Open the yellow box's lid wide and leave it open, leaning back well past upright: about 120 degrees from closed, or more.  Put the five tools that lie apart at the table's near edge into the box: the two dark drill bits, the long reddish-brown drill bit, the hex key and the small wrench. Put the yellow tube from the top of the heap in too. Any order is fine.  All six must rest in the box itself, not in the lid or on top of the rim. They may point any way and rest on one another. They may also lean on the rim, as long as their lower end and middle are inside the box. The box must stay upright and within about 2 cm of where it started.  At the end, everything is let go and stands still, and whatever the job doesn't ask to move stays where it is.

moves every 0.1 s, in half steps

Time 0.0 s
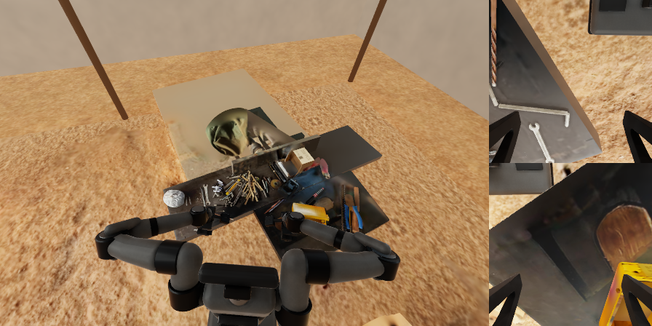C551 R556758352503600500509499600090e605670293 L462758358499600501495501400089e404670307

R510498501508500501460 L487496489
R520496499516500503460 L470494478
R536492500528500502470 L452490465
R546492499532502504491 L443488458
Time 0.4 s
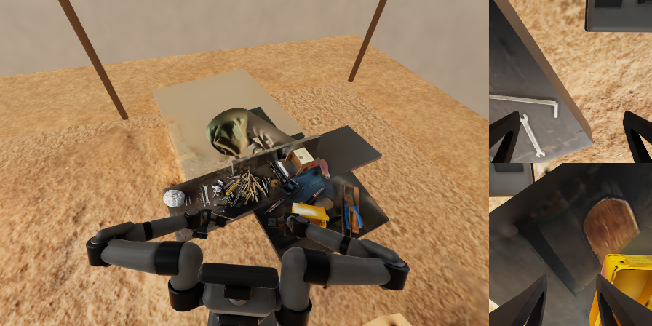C551 R560756353500599517507483598044e606666286 L456757353499600501494501400089e403665300

R550492497534502504500e494444434 L439484456e499434424
R552494495532502504500e486446439 L439484456e507434421
R552484505534502502500 L442476468
R557474518540502501500 L434476476508496503500
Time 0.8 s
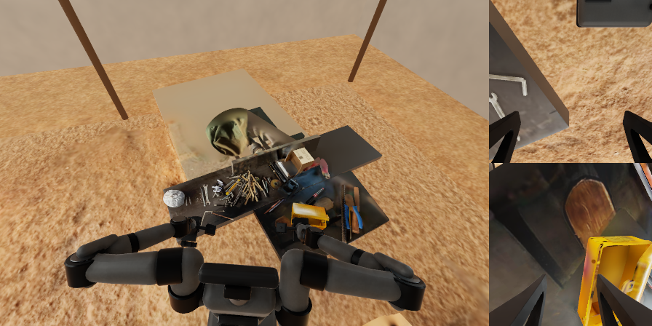C551 R567754354495591541508459591045e604657274 L446754342499600500494500400089e403654284

R552488501536502502500 L435482462
R554494494534504502500 L443484456
R552494497534502504500 L441482458
R552492499534500504500 L441484456
